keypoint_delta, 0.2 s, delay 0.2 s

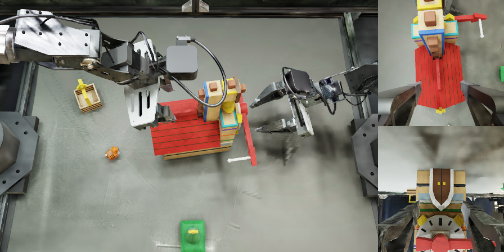R 157 768 341, -86 49 -12, 15 1 -99, 54. L -35 625 307, 48 87 5, 7 2 -100, 53. Camera 839, 0 92 38, 100 0 0

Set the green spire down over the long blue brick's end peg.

R504501499501503507501502497 L501493482481505483513498490
